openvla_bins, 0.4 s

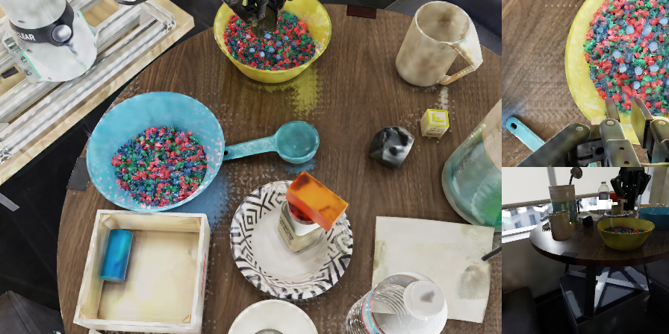R 17 -193 603, -2 47 88, 80 -53 30, 18. Camera 567, 0 -45 -89

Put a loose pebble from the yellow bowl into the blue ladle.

137 127 135 129 132 132 53
